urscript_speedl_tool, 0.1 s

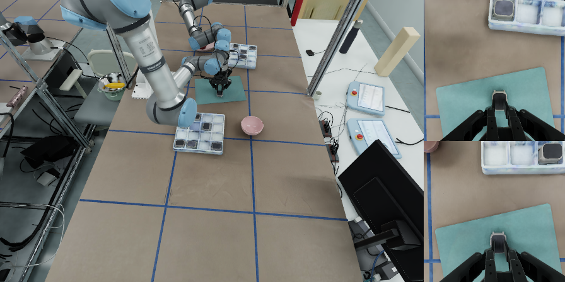R 64 963 1061, 0 100 0, -100 0 8, 24. L 75 962 1166, 0 100 0, 100 0 -7, 24. Camera 995, 1 82 57, 100 -2 0

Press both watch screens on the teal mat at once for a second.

speedl(in_tool([0.000, 0.000, 0.000, 0.00, 0.00, 0.00]), a=5) # right
rq_move(255) # right
speedl(in_tool([0.000, 0.000, 0.000, 0.00, 0.00, 0.00]), a=5) # left
rq_move(254) # left
